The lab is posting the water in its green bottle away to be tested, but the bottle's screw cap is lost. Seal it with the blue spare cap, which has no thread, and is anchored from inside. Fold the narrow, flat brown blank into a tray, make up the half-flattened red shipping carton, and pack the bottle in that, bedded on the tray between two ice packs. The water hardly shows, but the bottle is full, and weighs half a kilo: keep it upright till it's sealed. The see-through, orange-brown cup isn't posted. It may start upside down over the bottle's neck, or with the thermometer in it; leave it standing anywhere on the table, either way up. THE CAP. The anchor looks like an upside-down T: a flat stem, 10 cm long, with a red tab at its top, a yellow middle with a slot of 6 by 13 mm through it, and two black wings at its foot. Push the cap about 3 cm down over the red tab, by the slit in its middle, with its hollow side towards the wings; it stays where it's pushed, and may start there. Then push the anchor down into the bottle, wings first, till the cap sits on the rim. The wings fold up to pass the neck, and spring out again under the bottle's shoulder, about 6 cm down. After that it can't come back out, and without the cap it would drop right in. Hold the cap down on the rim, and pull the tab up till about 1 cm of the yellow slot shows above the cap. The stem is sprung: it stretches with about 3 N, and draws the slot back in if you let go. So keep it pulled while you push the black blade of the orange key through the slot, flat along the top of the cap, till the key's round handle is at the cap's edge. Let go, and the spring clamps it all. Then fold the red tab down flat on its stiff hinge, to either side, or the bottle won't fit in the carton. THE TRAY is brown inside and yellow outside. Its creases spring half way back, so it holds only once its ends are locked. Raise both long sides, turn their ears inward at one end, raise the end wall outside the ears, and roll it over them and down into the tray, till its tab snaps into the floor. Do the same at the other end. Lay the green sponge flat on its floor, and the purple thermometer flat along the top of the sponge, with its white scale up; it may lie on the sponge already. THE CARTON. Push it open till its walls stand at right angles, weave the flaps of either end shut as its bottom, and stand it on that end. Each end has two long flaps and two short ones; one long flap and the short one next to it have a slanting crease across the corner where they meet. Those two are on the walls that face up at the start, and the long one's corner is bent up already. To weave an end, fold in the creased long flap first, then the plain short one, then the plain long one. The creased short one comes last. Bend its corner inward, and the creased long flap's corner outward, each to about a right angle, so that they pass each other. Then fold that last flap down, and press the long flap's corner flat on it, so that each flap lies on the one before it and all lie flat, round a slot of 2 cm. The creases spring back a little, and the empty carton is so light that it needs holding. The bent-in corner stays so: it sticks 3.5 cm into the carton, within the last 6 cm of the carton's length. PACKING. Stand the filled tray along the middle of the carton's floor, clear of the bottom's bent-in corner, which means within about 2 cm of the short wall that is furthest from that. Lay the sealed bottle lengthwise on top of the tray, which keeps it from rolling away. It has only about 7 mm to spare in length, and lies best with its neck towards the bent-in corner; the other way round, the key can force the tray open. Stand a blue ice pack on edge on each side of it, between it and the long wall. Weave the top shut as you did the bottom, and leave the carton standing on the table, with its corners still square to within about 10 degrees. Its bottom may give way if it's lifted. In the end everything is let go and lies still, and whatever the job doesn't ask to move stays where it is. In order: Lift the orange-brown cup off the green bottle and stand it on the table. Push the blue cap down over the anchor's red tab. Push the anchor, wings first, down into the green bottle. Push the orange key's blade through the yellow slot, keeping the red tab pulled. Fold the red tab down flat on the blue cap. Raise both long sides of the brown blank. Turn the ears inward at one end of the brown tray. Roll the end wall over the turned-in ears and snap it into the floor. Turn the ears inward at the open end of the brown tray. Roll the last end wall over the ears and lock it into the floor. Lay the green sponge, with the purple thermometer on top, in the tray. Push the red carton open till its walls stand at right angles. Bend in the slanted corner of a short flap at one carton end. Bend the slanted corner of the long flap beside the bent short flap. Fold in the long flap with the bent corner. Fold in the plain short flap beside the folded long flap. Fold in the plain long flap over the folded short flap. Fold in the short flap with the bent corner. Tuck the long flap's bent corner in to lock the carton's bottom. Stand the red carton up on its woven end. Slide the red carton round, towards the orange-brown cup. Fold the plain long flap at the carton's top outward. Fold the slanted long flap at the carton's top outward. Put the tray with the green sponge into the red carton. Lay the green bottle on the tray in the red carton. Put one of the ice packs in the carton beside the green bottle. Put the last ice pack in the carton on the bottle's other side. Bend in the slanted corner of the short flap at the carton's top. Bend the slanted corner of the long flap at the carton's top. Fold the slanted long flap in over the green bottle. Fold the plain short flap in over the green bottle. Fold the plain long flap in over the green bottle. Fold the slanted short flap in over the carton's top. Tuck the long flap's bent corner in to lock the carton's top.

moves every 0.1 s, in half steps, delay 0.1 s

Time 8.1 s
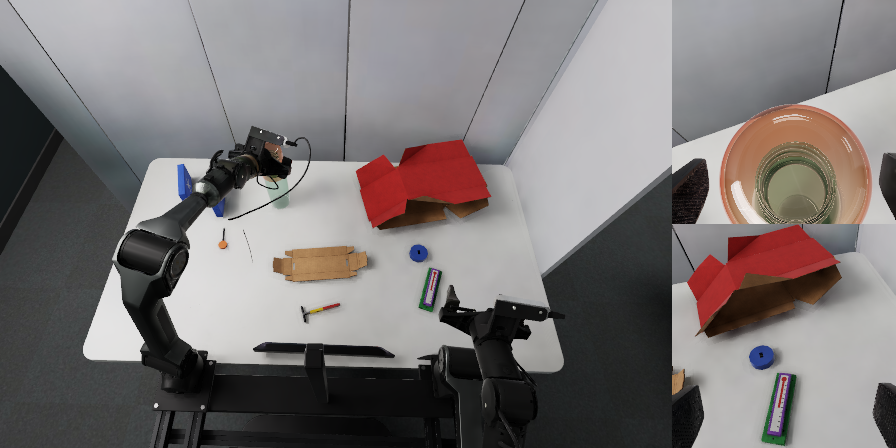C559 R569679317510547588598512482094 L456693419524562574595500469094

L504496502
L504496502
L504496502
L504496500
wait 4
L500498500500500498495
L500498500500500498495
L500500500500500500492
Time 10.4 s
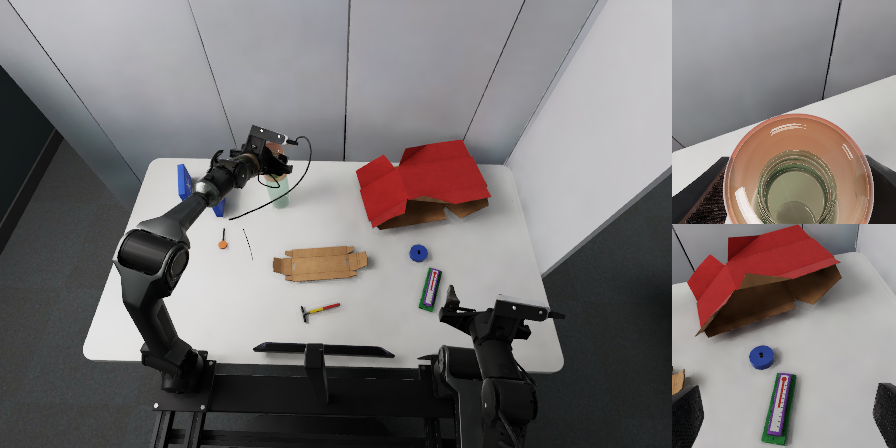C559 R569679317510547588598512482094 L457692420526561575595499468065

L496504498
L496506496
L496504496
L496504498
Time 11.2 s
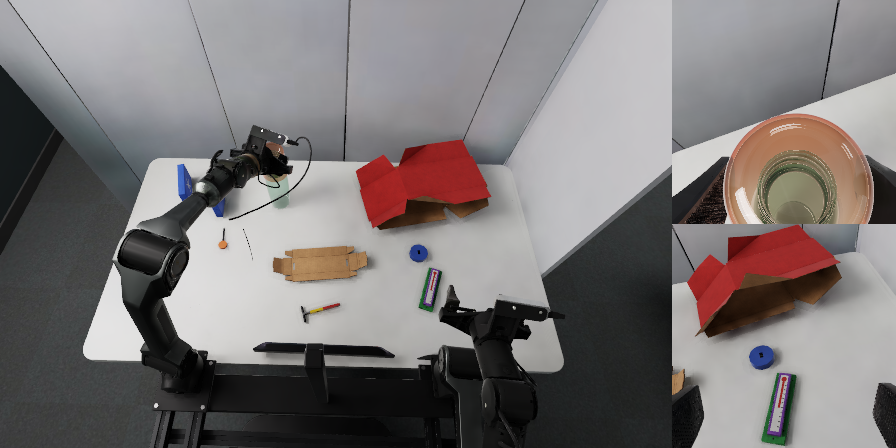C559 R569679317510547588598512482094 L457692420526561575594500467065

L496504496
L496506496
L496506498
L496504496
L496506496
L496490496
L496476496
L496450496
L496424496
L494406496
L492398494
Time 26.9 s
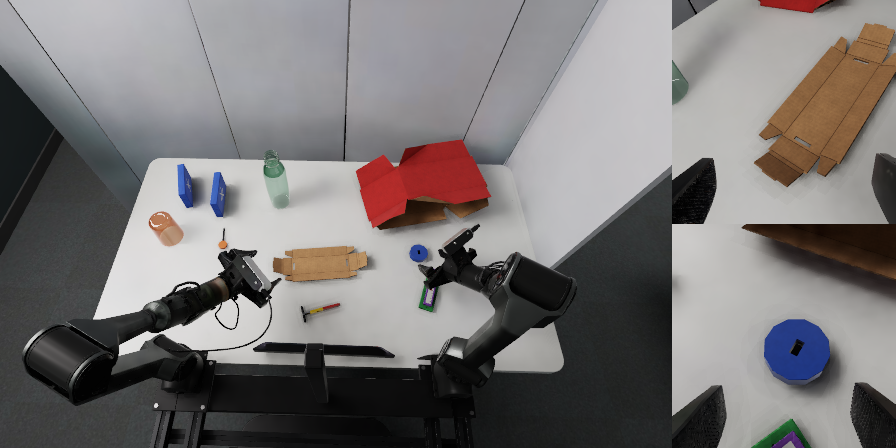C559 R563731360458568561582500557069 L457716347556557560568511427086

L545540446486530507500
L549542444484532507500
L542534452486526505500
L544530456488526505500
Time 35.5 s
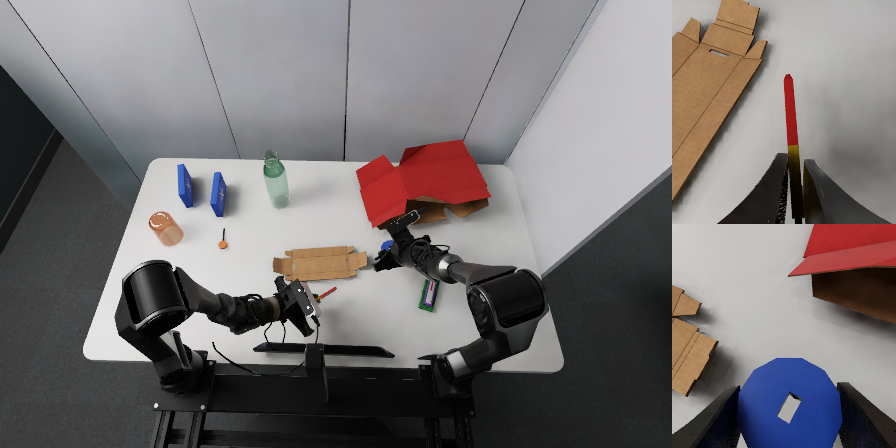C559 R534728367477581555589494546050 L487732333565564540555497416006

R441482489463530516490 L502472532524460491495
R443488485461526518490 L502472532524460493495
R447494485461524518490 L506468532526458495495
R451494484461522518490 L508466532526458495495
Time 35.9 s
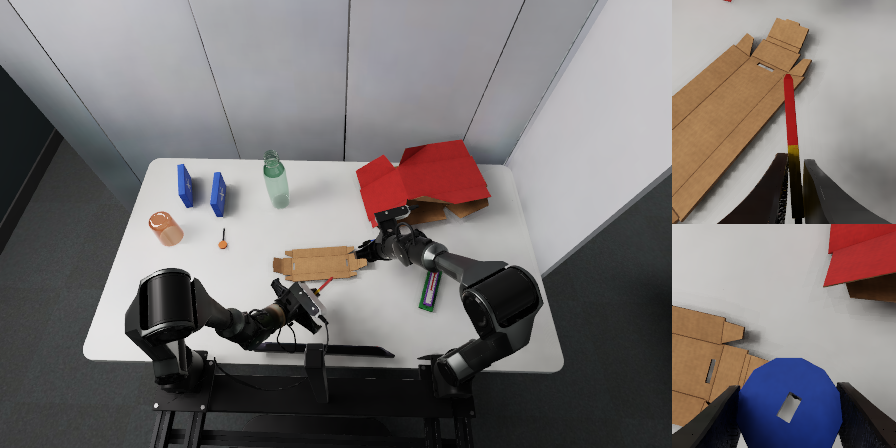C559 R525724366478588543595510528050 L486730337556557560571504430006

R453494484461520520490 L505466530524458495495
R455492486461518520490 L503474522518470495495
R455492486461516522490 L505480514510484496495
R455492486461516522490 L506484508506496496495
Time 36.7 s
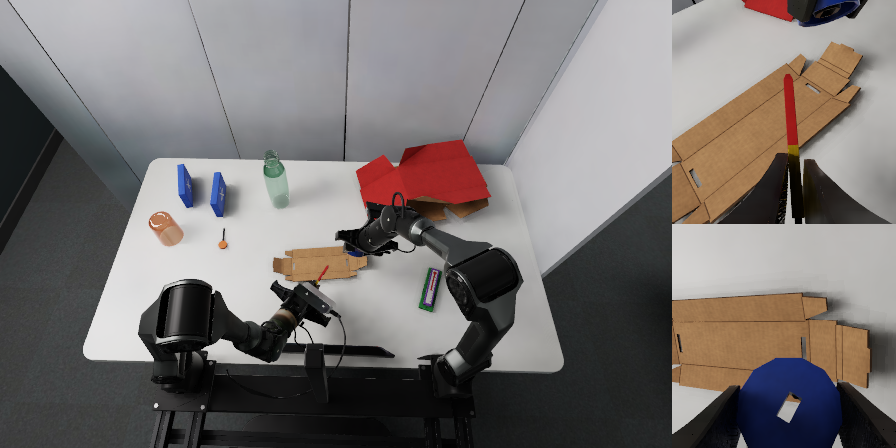C559 R510722363462592512592539498050 L486727341541550576584512448006

R463488488461510526490 L512484501504500494495
R463488488461508528490 L510484504504500494495
R463488488461508530490 L510484504504500494495
R461488482465508528490 L512484501504500494495
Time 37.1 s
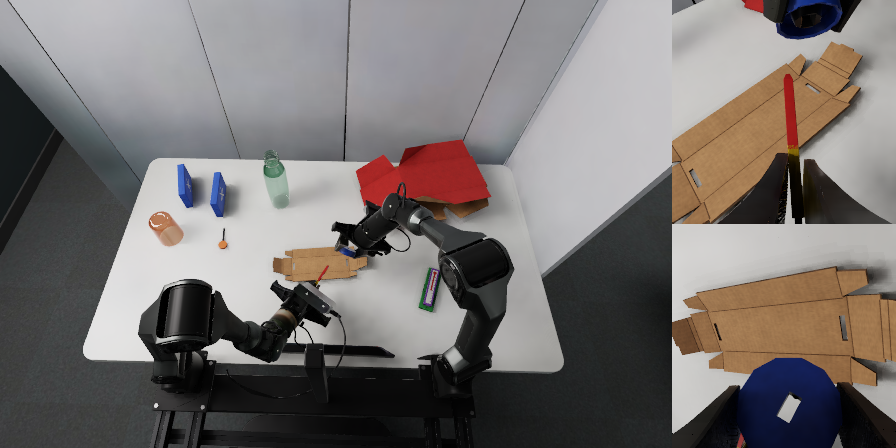C559 R504721362449586498585549482050 L486727341541550576584512448006

R463490480469506524490 L510484504504500494495
R467492480475504519490 L510484504504500494495
R475494479485500513490 L512484501504502494495
R481496481492498508490 L510484504504500494495
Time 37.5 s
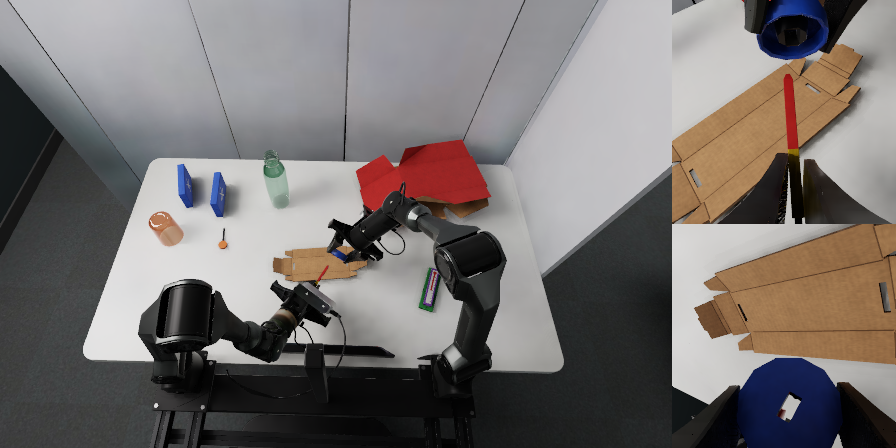C559 R499721359439579488578555469050 L486727341541550576584512448006

R485498481494496504490 L510484504504500494495
R487500479 L510484504504500494495
R487502479 L510484504504500494495
R487502479 L510484504504500494495
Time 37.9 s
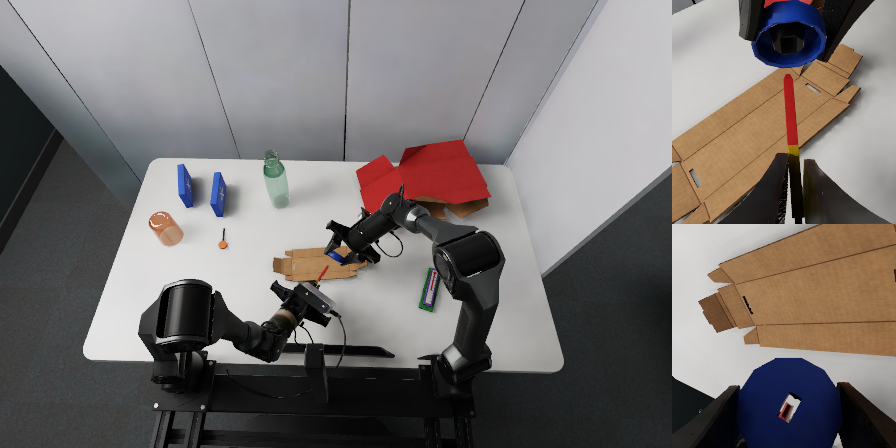C559 R498721357438577487576556468050 L486727341541550576584512448006

R489500485 L510484504504500494495
R494496490 L510486502504500496495
R496494494 L508488502
R496492496 L504492500
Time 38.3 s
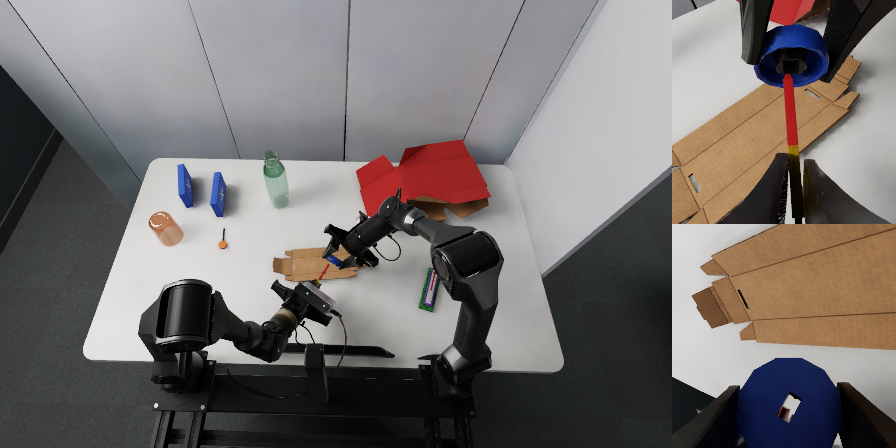C559 R497722356438577486577556468050 L487726341541549577585511448006

R496492496 L502494500
R496492496 L502494500
R496492496 L502496500
R496492496 L502496500
R496492496 L502496500
R498494496 L502496500
R498494496 L502496500
R498494498 L502496500
R498496498 L502496500
R498496498 L502496498
R498496498 L502496500
R498496498 L502496500
R500496498 L502496500
R500496498 L502496500
R500496500 L502496500
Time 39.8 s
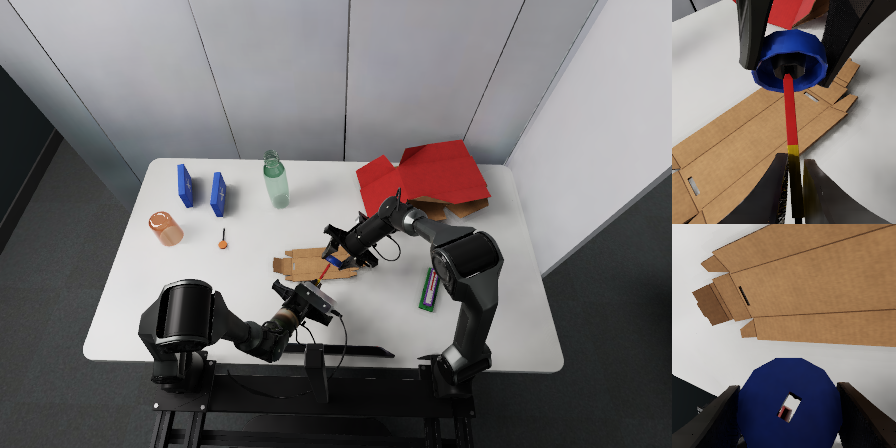C559 R496722355438577485577556468050 L487726341541548577585511448006

L502496500
L502496500
R496496496 L502496500
R492496492 L502496500
R487498487
R487502485
R489508483
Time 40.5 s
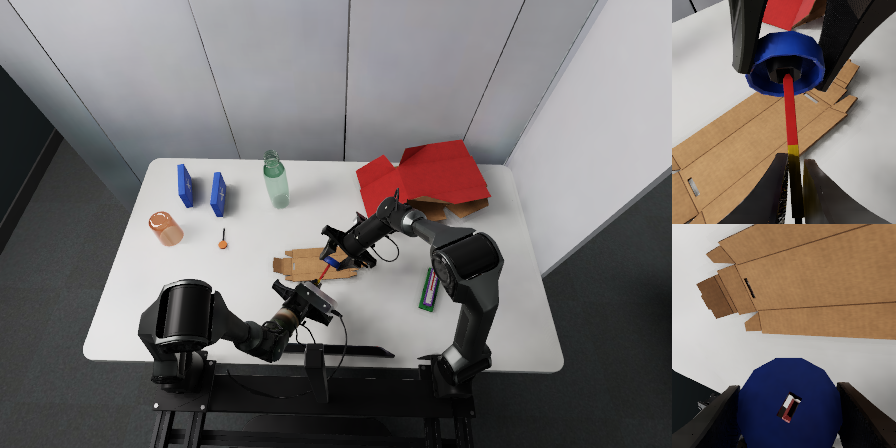C559 R494721354437576485577557469050 L487726341542548577584511448006

R489512481
R487514477
R483514473
R489510483
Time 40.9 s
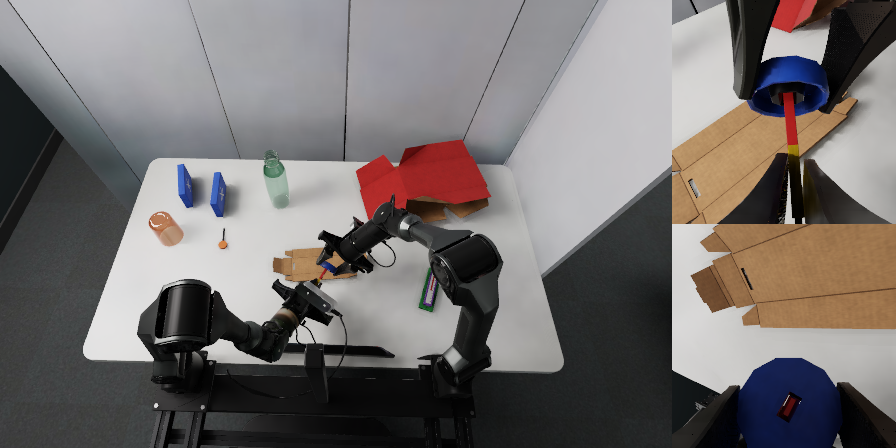C559 R492722350438577485577556469050 L487725341541548577585511448006

R491508484
R491508486
R491510482
R493508488
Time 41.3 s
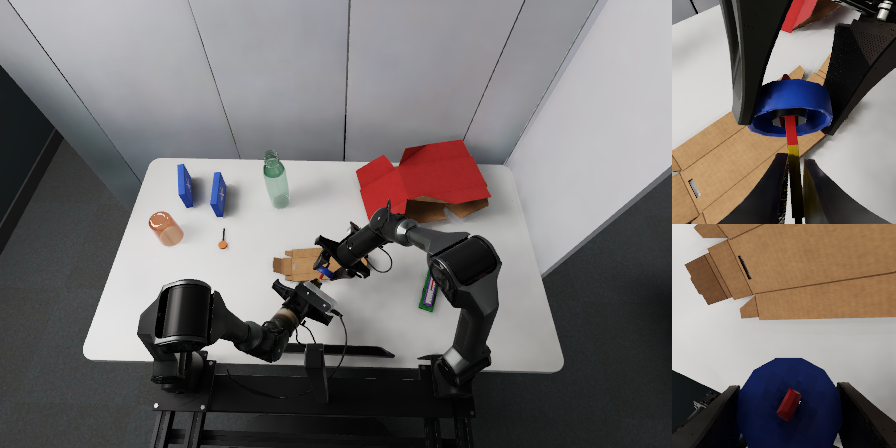C559 R490723348437577485576556469050 L487725341541548577585511448006

R494508490
R493508488
R491508486
R493508486
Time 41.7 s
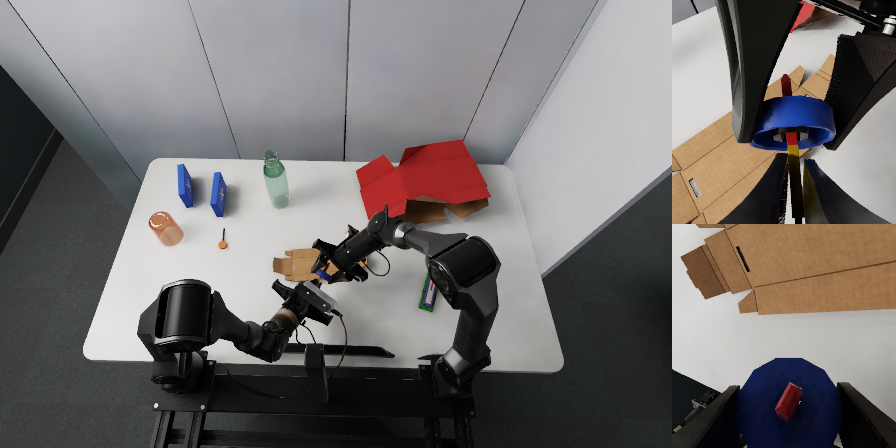C559 R489724346437577485576556469050 L487725341541548577585511448006

R496508492
R498506496
R500504498
R502504498
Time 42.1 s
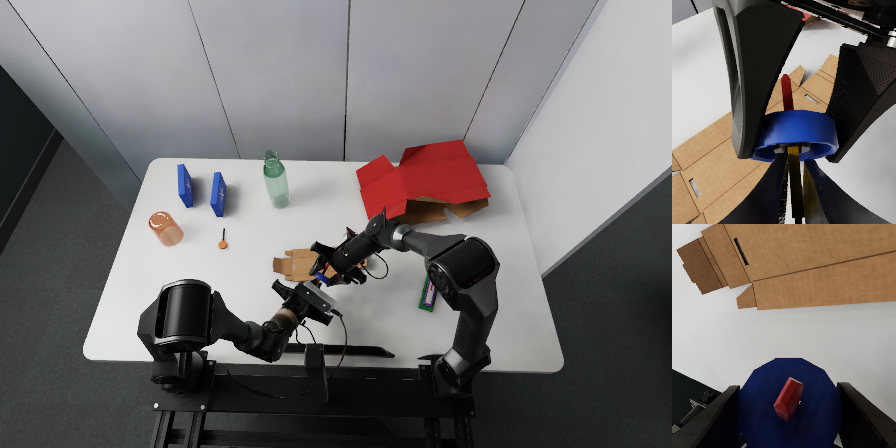C559 R488724345437577485576556469050 L487725341541548577585511448006

R500504500
R502504500
R502504500
R500504498
R500504500
R502504500
R502504498
R500504500
hold
R502504500
R502504500
R502504500500502500517
R500504500500502500517
R502504500500502500514
R504506498
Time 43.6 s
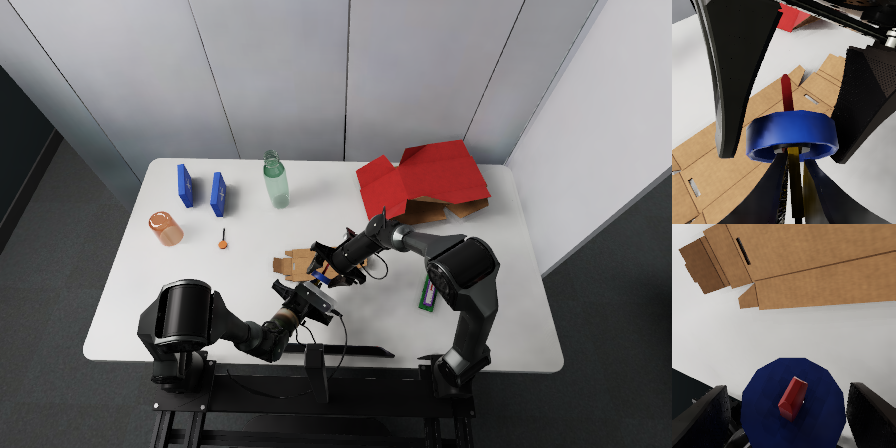C559 R488724345437576485576557468065 L487725341541548577585511448006

R504506500
R504506500
R504506500
R506504506507508486500
R511502513513516473500
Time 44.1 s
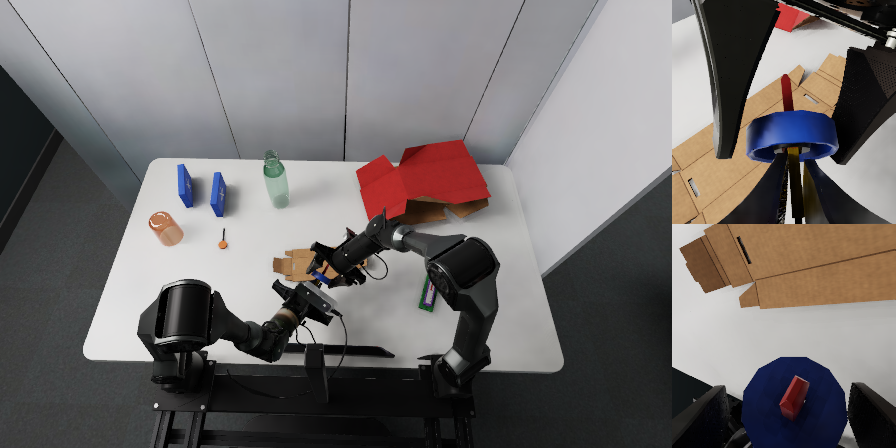C559 R488724344437576486576557468065 L487725341541548577585511448006

R515500517516522465500
R517500525518522463500
R515498527520522463500
R513496527522524463500
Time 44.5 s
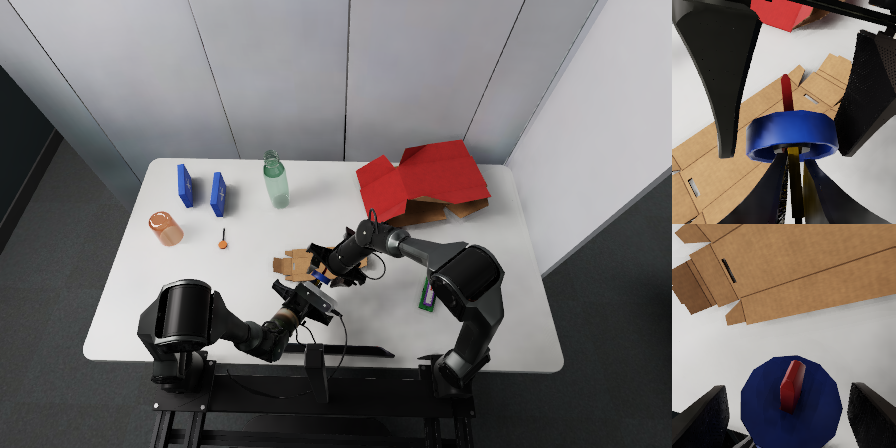C559 R489724345450587496582545465065 L487725341541548577585511448006

R513496527522524463500
R511494527522524465500
R511494525522524465500
R511496521522522463500
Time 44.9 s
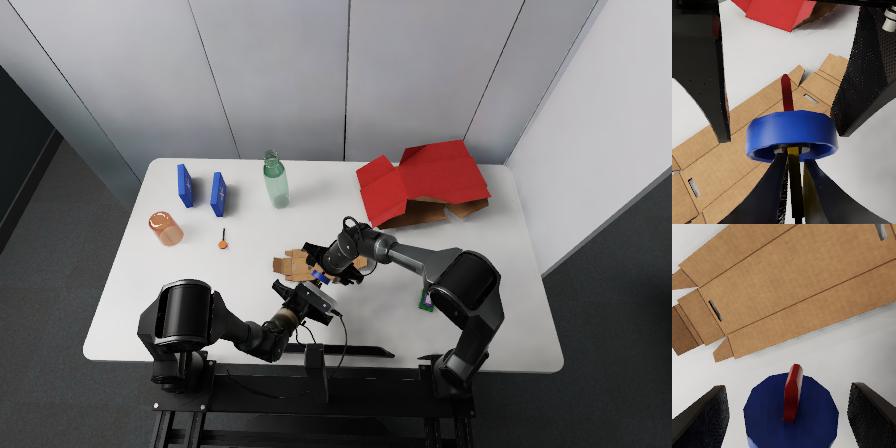C559 R490723348469595511586532459065 L487725341541548577585511448006

R513502517520522461500
R515506517520522461500
R517506517520524459500
R517504517520524459500
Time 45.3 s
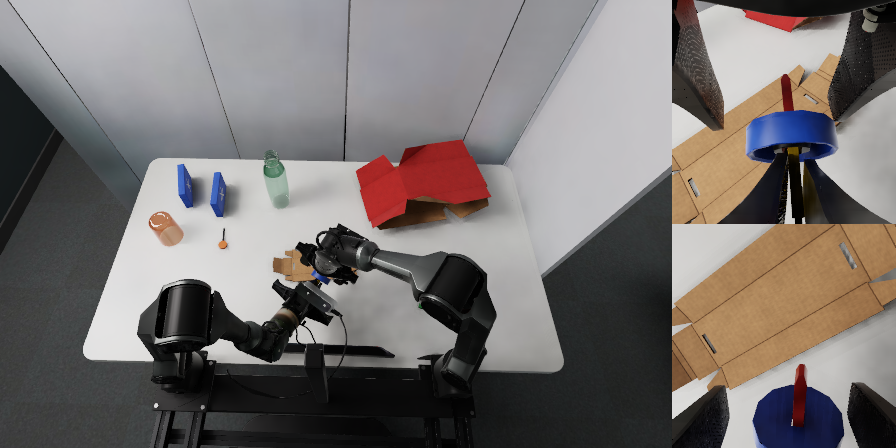C559 R491722349490597523586520453065 L487725341541548577585511448006

R515504513515516471500
R513504511509510484500
R508506510504504492500
R506506510
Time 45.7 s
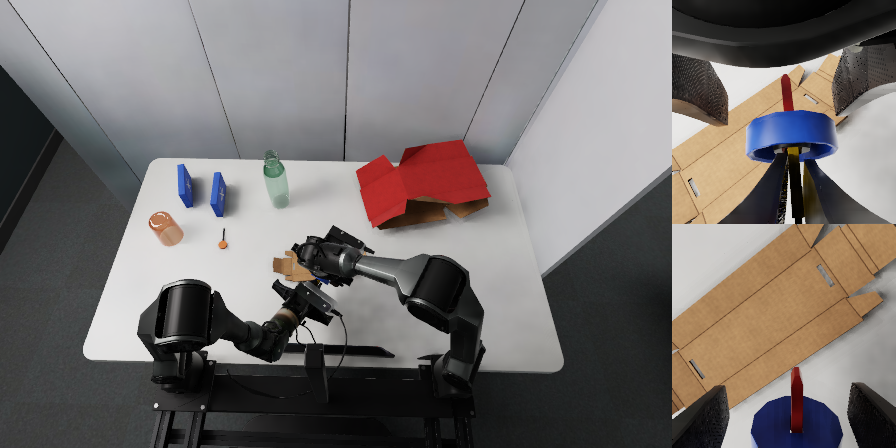C559 R492721350504595530584512448065 L487725341541548577585511448006

R506506510
R506506510
R506506508
R506506508
R506506510
R506506510
R506506510
R506506508
R504506508
R504506508
R504504508
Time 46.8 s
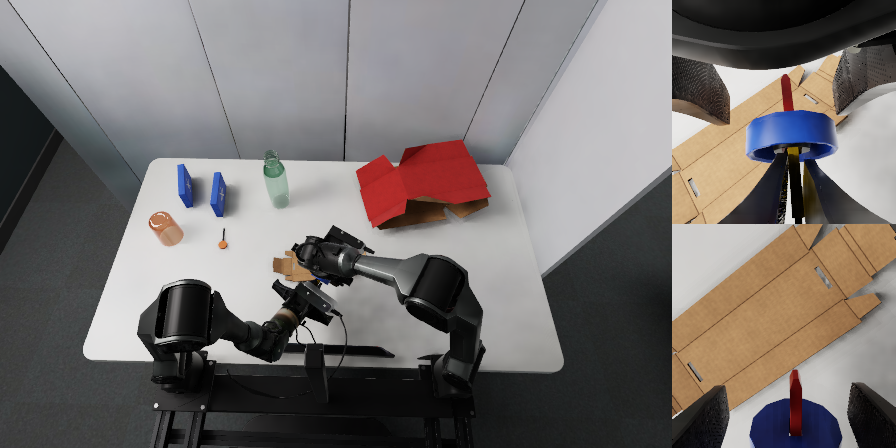C559 R492722350505595530584512448065 L487725341541548577585511448006

R504504508
R504504508
R504504508
R504504508
R504502506
R502500504
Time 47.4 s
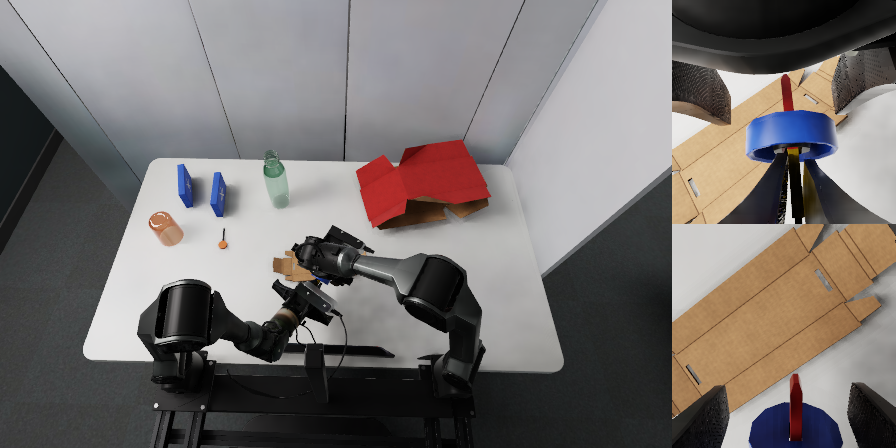C559 R492722351506595530585511448065 L487725341541548577585511448006

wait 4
R504506502
R508512502
R506510502
R504510500
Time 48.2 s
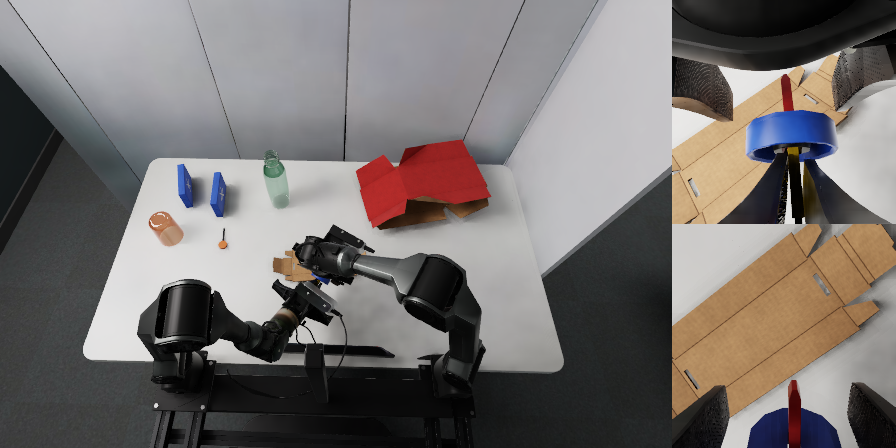C559 R493723351507595530584510447065 L487725341541548577585511448006

R502506500
R500506500
R500506500
R500506498
R498506498
R498506498
R498504498
R498504498
R498504498
R498504498
R498504498
R498504498
R500502500500498502460
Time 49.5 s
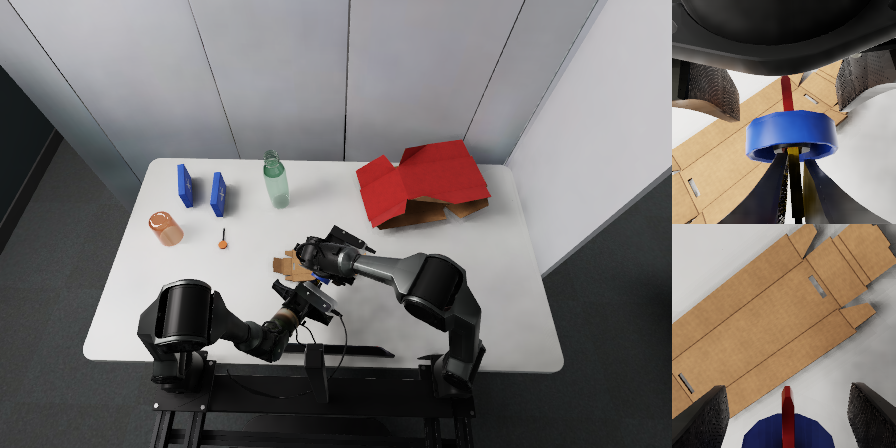C559 R493723351508595530584510447065 L487725341541548577585511448006

R500500500500500500460
R500500500500500500460
R500498500500500500469
R498498500500500502482
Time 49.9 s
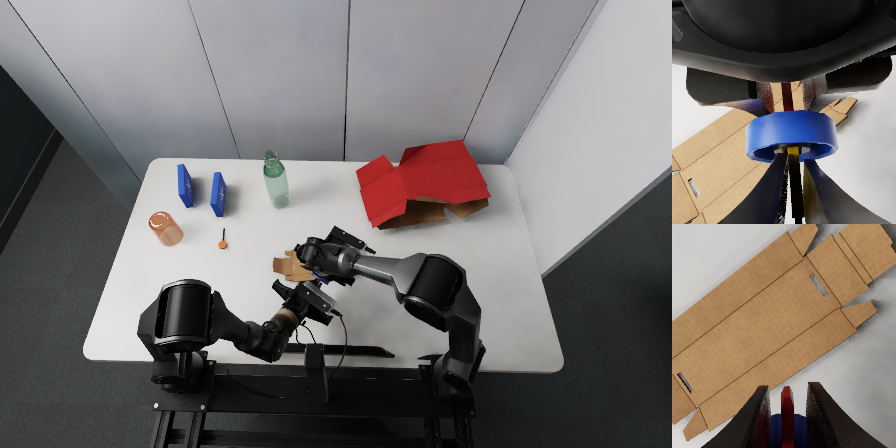C559 R493724351507595530585510448012 L487725341541548577585511448006

hold
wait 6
L500500500500500500540
L500500500500500500540
L500500500500500500532
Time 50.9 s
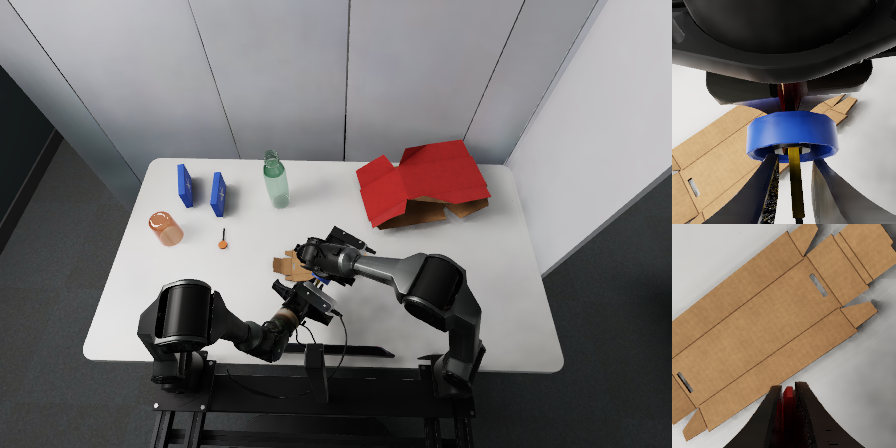C559 R493724351507595530585510448005 L487725341541548577585511448026

L500500500500500500512
hold
hold
hold
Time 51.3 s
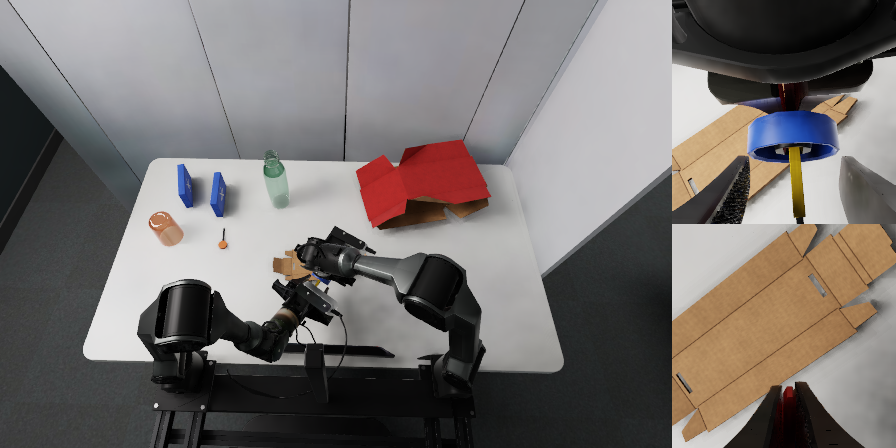C559 R494724351507595530585510448005 L487725341541548577585511448048

hold
L487486477
L474472453
L459464438
L435474471
L418486508502494502500
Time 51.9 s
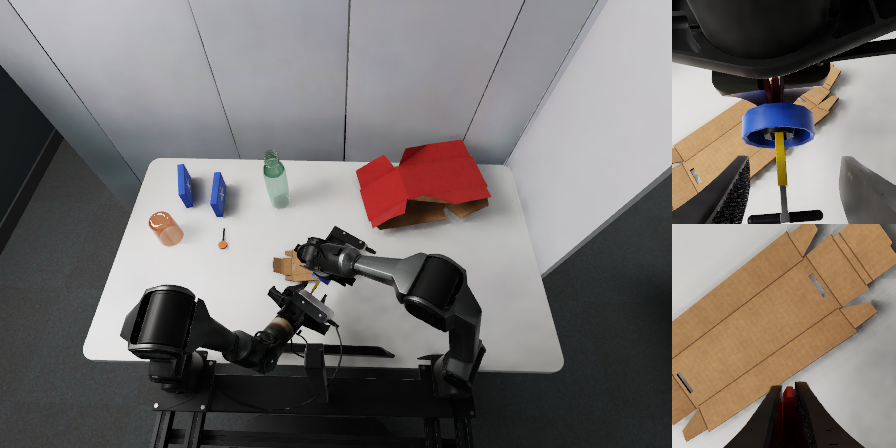C559 R494724351507595530585510448005 L485720334544547577584510446048

L419494530502494502500
R498470504502498502496 L426498544502490498500
R496440506 L432500551500488496500
R496416508504496504496 L433504555500488494500
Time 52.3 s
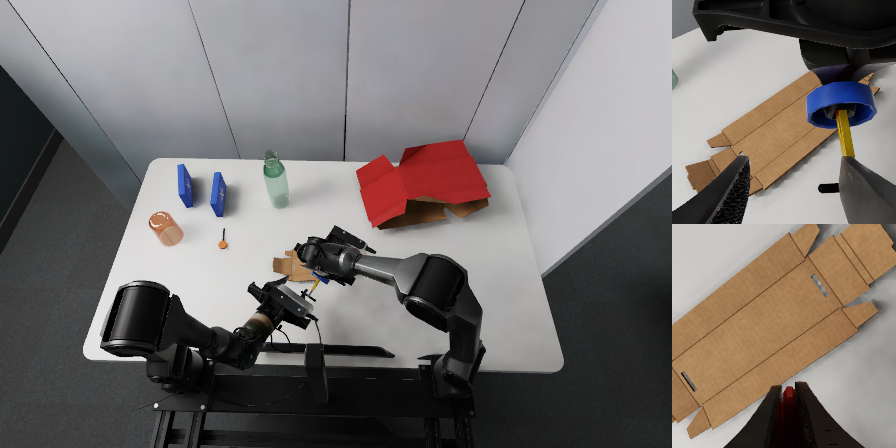C559 R493722351506595531584512448005 L473719338540546579586511450048

R500436504 L450504538500492496500
R497452514504490504496 L450504538498490494500
R491460524508484508496 L444504545496484492500
R484454535511478513496 L431506555496480492500
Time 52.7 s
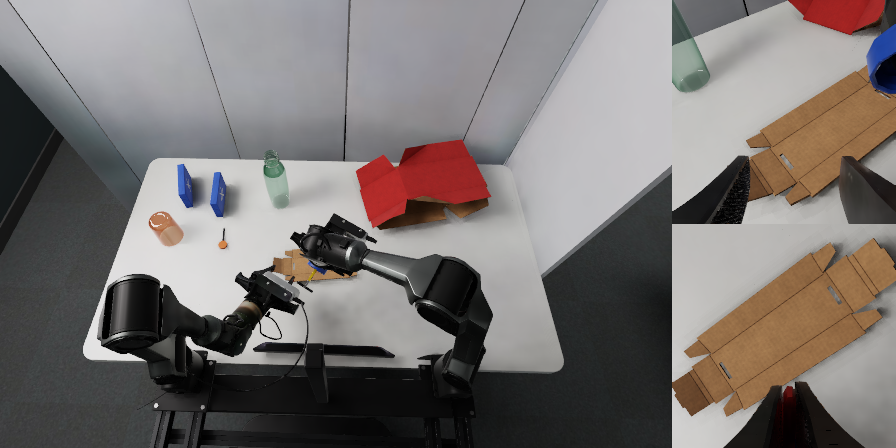C559 R492711353501594534585517450005 L464719346536545582589509456048

R483464527509484512496 L450508535496486494500
R479464529513482511496 L447516527492486496500
R478462533515480513496 L437522527490482498500
R472456539517476515496 L419528532488476501500
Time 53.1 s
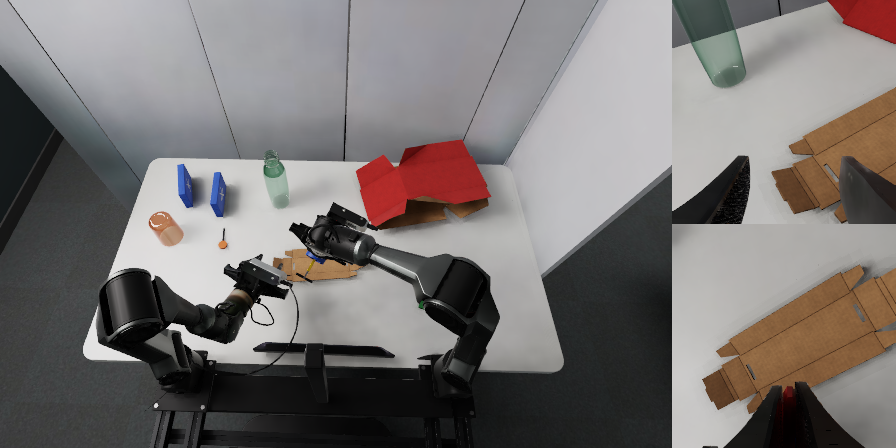C559 R490705358492592538588524459005 L456719354529544585594505465048

R479466531513482511496 L441526517490484500500
R477466531515482511496 L440534511488484503500
R476462533517480511496 L430540511486480503500
R472454539521478513496 L415544516484474503500
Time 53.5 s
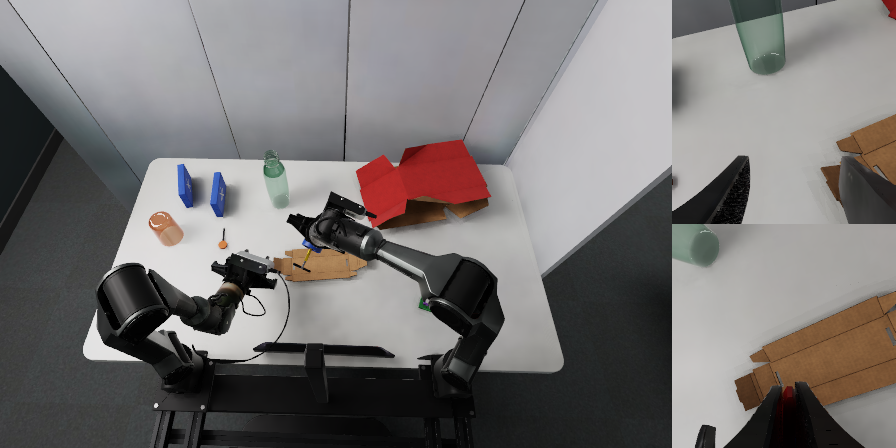C559 R487700363482588543589533470005 L446721359520547586597503475048

R477464529517482511496 L438534509488482503500
R477460531518482509496 L438534509488480501500
R474456535520480509496 L430536511488476501500
R472452539523478511496 L419538514486472499500
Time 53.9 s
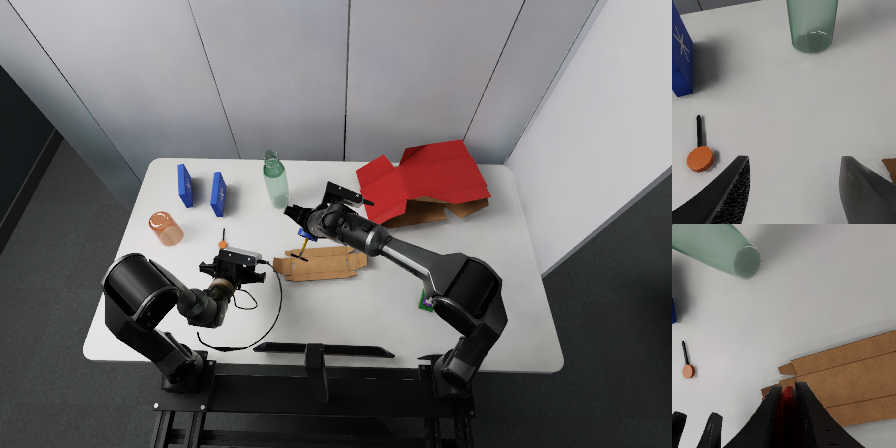C559 R484694368473583549590540481005 L435726362510552585599503487048

R468446544527478511496 L417538516488472497500
R468444546529478511496 L417538518488470495500
R468444544529478511496 L425536520490472494500
R466440548534476508496 L453522514494482494500
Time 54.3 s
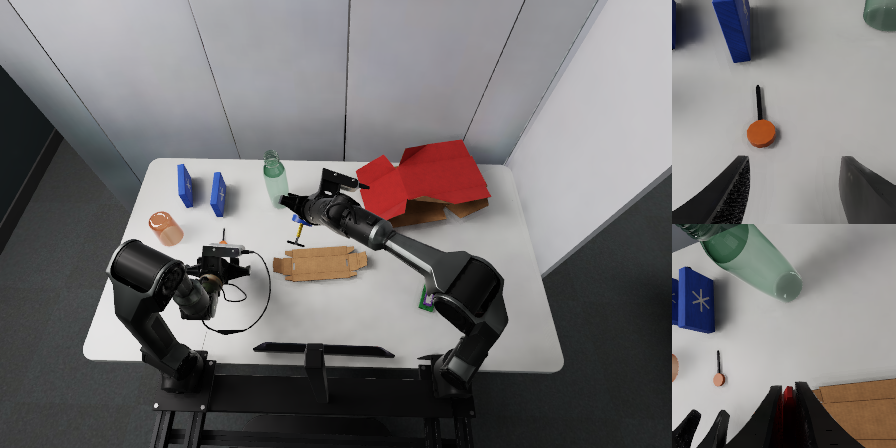C559 R480687375463575556588546496005 L421731365496557582600501504048

R465436554538474508496 L478512505496490496500
R470452542530480505496 L494506500
R470452546532482504496 L496506498
R466452548534480502496 L498506498
